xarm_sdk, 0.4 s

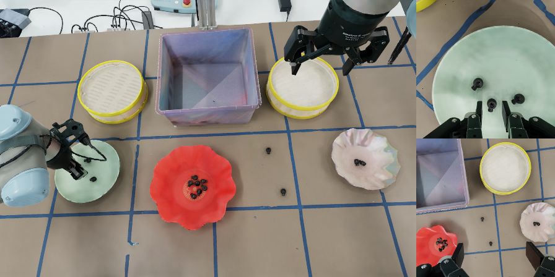R 505 -217 368, 8 0 -100, -9 -100 -1, 89. L 441 397 36, 0 0 -100, -71 -71 0, 31. Camera 187 -18 791, 41 3 -91, -3 -100 -5
right.set_servo_cartesian([505.2, -217.3, 368.1, -179.6, -4.5, -5.1])
right.set_gripper_position(850)
left.set_servo_cartesian([440.6, 397.2, 36.4, -179.9, 0.1, -45.0])
left.set_gripper_position(292)

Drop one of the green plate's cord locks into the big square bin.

left.set_servo_cartesian([440.3, 396.3, 29.1, -180.0, 0.1, -45.0])
left.set_gripper_position(294)
